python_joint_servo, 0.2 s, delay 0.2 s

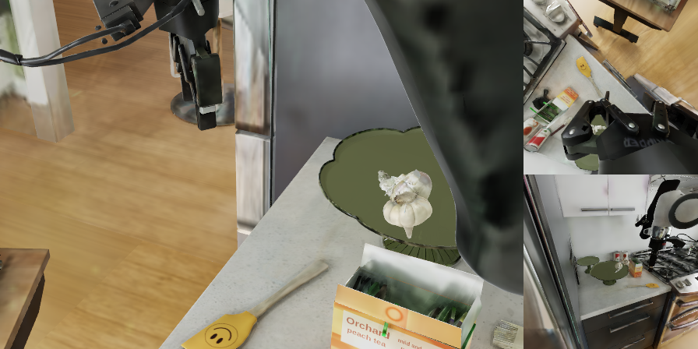R joints 7 -20 0 -127 4 112 -15, 462 74 233, 4 7 -100, -34 94 5, 73. Camera 544 -652 585, -1 85 -52, 100 1 0
arm.servo_j([0.119, -0.351, 0.002, -2.223, 0.075, 1.946, -0.259])
arm.gripper.move(0.073)

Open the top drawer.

arm.servo_j([0.146, -0.361, 0.133, -2.348, -0.048, 2.136, -0.124])
arm.gripper.move(0.060)
